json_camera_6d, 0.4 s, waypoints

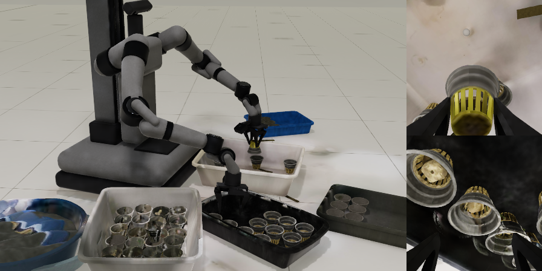R 92 258 1610, -8 99 8, 99 7 8, 67. L 221 35 2059, 0 94 34, -68 -25 69, 40. Camera 893, 0 -94 -34
{"right": {"position": [0.092, 0.258, 1.610], "rotation": [-0.075, -0.091, 0.993, 0.994, 0.072, 0.082], "gripper": 0.067}, "left": {"position": [0.221, 0.035, 2.059], "rotation": [-0.736, 0.229, -0.637, -0.677, -0.253, 0.691], "gripper": 0.040}}

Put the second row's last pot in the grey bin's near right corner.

{"right": {"position": [0.090, 0.288, 1.606], "rotation": [-0.071, -0.095, 0.993, 0.996, 0.053, 0.076], "gripper": 0.067}, "left": {"position": [0.218, 0.084, 2.073], "rotation": [-0.734, 0.230, -0.640, -0.680, -0.253, 0.689], "gripper": 0.000}}
